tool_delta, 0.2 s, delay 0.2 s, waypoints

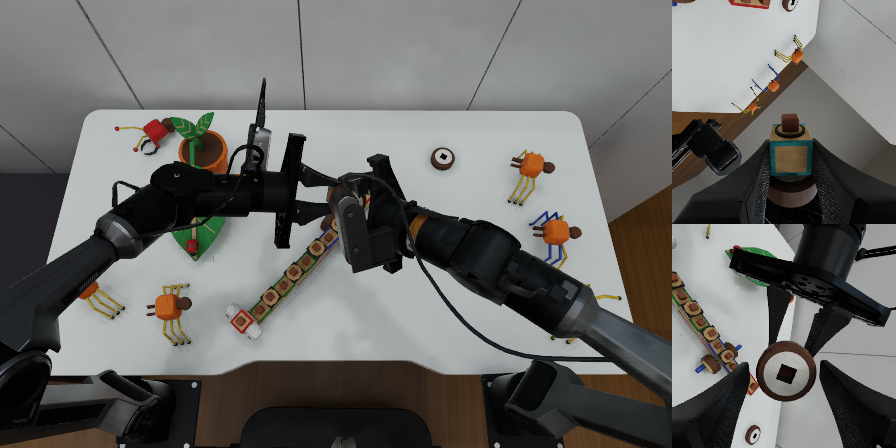R 29 551 257, -57 60 57, -17 -76 63, 66. L 4 568 279, 92 37 13, 17 -67 72, 31. Camera 854, 1 93 38, 100 -1 0

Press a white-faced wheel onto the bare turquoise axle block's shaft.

R489541456503493513520 L500500500499501501469
